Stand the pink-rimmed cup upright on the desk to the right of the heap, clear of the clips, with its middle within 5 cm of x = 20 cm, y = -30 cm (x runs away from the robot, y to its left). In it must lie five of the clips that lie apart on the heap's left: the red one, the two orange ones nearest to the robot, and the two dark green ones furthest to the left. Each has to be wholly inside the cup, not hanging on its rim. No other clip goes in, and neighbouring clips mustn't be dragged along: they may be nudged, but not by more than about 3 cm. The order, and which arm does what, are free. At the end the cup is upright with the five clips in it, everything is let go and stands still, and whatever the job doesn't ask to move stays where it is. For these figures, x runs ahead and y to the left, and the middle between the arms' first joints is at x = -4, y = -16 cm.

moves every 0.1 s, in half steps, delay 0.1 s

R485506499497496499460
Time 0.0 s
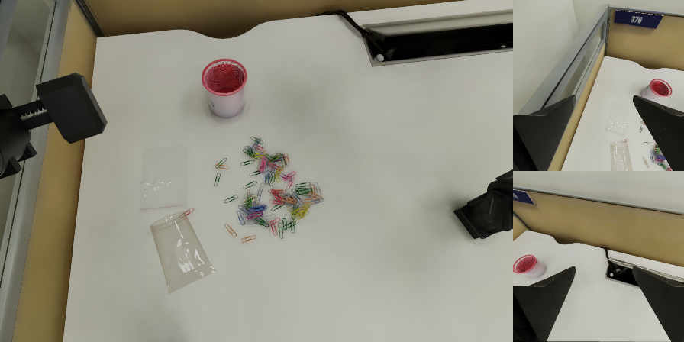C568 R570577370470565570591499541087 L430579305470565570592502539086

R470514498497492497460
R432528494491482493473
R404540494488474489494
R385546492485470488508
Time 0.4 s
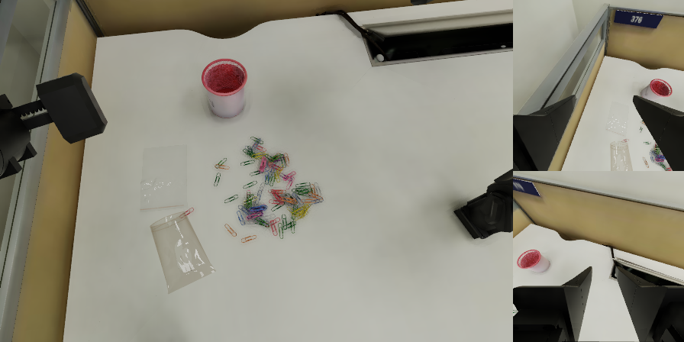C568 R560581369467569564587497549041 L430580305470565570592502539086

R382550491485470486500
R378548492485468486500
R378548490485466488500
R380546492487468488500
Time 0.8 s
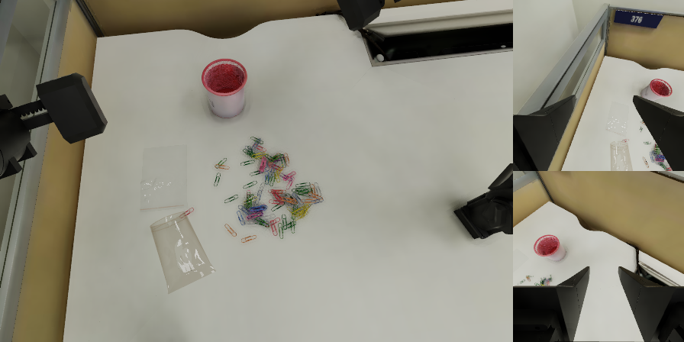C568 R540590367462578550576496565043 L430580305470565570592502539086

R380548490485466488500
R382554491487470488500
R385560492488474489500
R391562492491480493500
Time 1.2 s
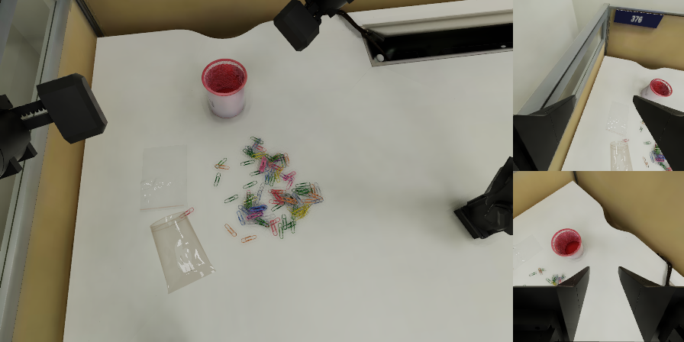C568 R513602366459586531558498582043 L430580305470565570592502539086

R402560492494486494500
R430548495494490496500
R455530499497494499500
R478512499
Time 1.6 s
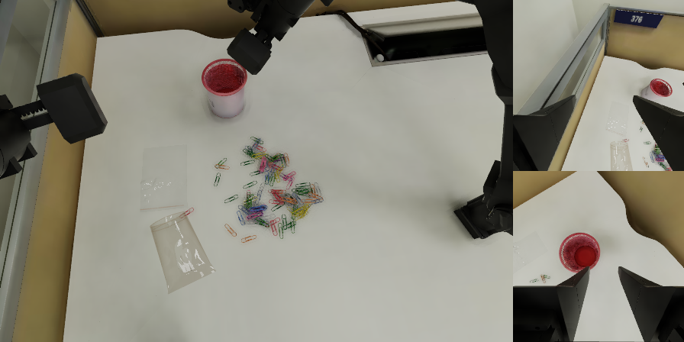C568 R496614364461589523549500587043 L430580305470565570592502539086

R494502500
hold
hold
hold
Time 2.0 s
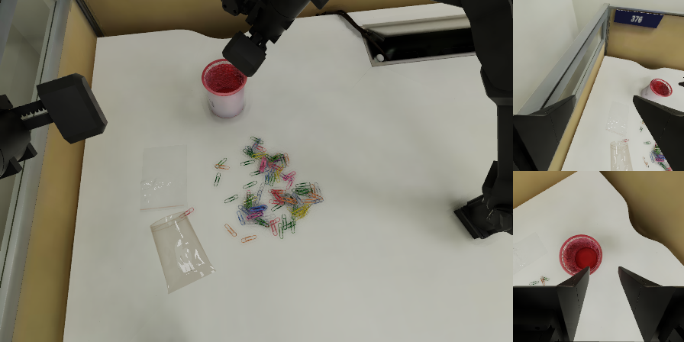C568 R494615364460589522549500587043 L430580305470565570592502539086

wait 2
R494508500
R489518504
R479536507499500498487
R472548510499498498487
R471554513500498500495
